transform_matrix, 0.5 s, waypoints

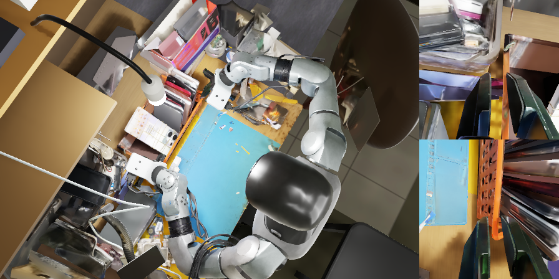R 330 -157 70, 33 53 -78, 90 7 42, 11. L 393 104 69, 82 2 -58, 10 -99 11, 14. Camera 134 123 1142, 11 -17 -98, -84 -54 0
right matrix: -0.277 0.903 0.329 0.330 0.848 0.068 0.525 -0.157 0.452 0.425 -0.785 0.070; gripper: 0.011
left matrix: 0.567 0.101 0.817 0.393 0.144 -0.989 0.022 0.104 0.811 0.105 -0.576 0.069; gripper: 0.014

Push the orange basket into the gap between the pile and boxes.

right matrix: -0.303 0.867 0.395 0.314 0.862 0.073 0.502 -0.158 0.407 0.493 -0.769 0.066; gripper: 0.012
left matrix: 0.577 0.060 0.815 0.360 0.153 -0.988 -0.035 0.082 0.803 0.145 -0.579 0.074; gripper: 0.015
